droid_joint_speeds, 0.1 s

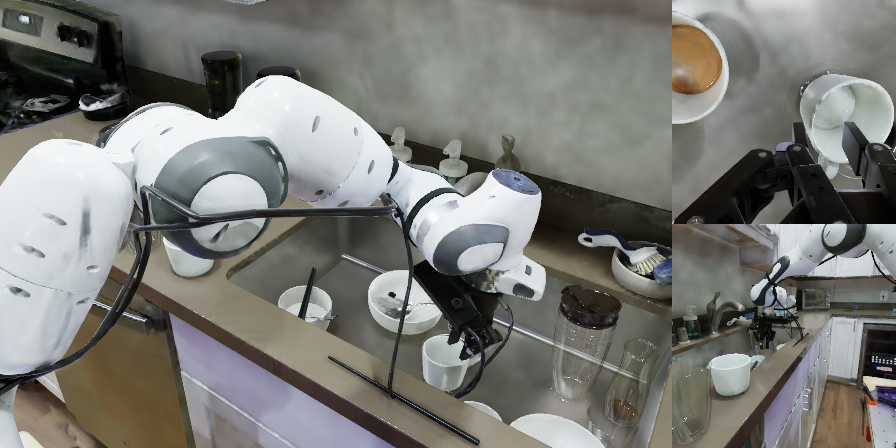R joints -16 38 -7 -91 13 127 0, 646 -231 -64, 1 12 -99, 47 88 11, 32. Camera -41 -471 623, 68 50 -53, 60 -80 0

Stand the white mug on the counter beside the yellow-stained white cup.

[0.01, 0.02, 0.00, -0.06, 0.01, 0.13, 0.00, 0.64]
